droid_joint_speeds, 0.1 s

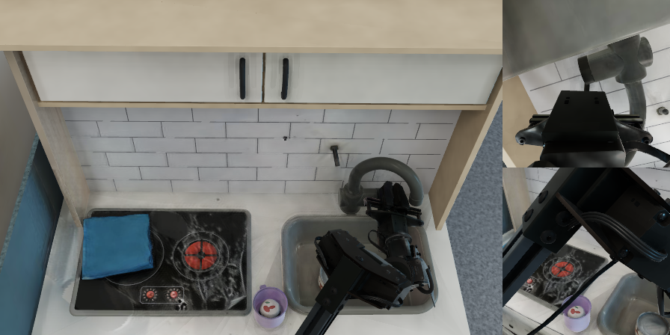R joints -44 43 13 131 69 44, 405 -237 125, 100 0 -3, 1 95 31, 8. Camera -182 -16 945, 61 1 -79, 2 -100 0

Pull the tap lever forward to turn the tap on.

[-0.04, 0.06, 0.06, 0.00, 0.09, -0.07, 0.97]
